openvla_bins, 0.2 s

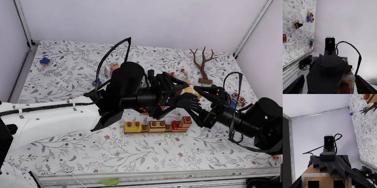R 151 13 588, -88 -45 15, -25 72 65, 74. L 108 5 576, 91 -3 41, 27 -71 -65, 85. Camera 699, 15 -62 -77

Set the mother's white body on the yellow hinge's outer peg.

128 128 128 128 128 128 165 128 128 128 128 128 128 228
